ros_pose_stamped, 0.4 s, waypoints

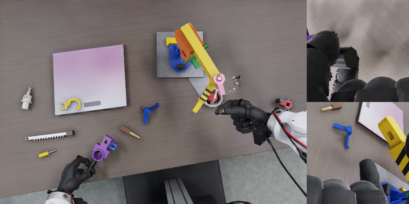R 353 -144 242, 48 88 1, -4 1 100, 41, tips 3 -115 199, 8 -172 195, -3 -123 118, 10 -123 107, 23 -120 99. L 251 285 59, 25 -87 -42, 51 49 -71, 13, tips -15 129 193, -17 151 191, -27 122 116, -12 121 111, 6 120 104. Camera 347 50 1167, 8 -1 -100, -16 -99 0
right_pose: {position: {x: 0.3530, y: -0.1444, z: 0.2416}, orientation: {x: 0.163, y: 0.684, z: 0.686, w: 0.188}}
right_gripper: {position: 0.0409}
right_thumb: {thumb_x: 0.0029, thumb_y: -0.1155, thumb_z: 0.1989}
right_index: {index_x: 0.0078, index_y: -0.1722, index_z: 0.1954}
right_middle: {middle_x: -0.0025, middle_y: -0.1226, middle_z: 0.1182}
right_ring: {ring_x: 0.0101, ring_y: -0.1230, ring_z: 0.1073}
right_little: {little_x: 0.0234, little_y: -0.1204, little_z: 0.0990}
left_pose: {position: {x: 0.2505, y: 0.2848, z: 0.0587}, orientation: {x: 0.164, y: 0.826, z: -0.480, w: 0.246}}
left_gripper: {position: 0.0134}
left_thumb: {thumb_x: -0.0151, thumb_y: 0.1288, thumb_z: 0.1931}
left_index: {index_x: -0.0172, index_y: 0.1513, index_z: 0.1912}
left_middle: {middle_x: -0.0274, middle_y: 0.1223, middle_z: 0.1165}
left_ring: {ring_x: -0.0118, ring_y: 0.1206, ring_z: 0.1114}
left_little: {little_x: 0.0061, little_y: 0.1195, little_z: 0.1036}

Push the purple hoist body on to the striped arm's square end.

right_pose: {position: {x: 0.3999, y: -0.1231, z: 0.2231}, orientation: {x: 0.164, y: 0.685, z: 0.685, w: 0.187}}
right_gripper: {position: 0.0393}
right_little: {little_x: 0.0235, little_y: -0.1203, little_z: 0.0991}
left_pose: {position: {x: 0.2507, y: 0.2848, z: 0.0587}, orientation: {x: 0.164, y: 0.826, z: -0.481, w: 0.246}}
left_gripper: {position: 0.0000}
left_middle: {middle_x: -0.0275, middle_y: 0.1223, middle_z: 0.1164}
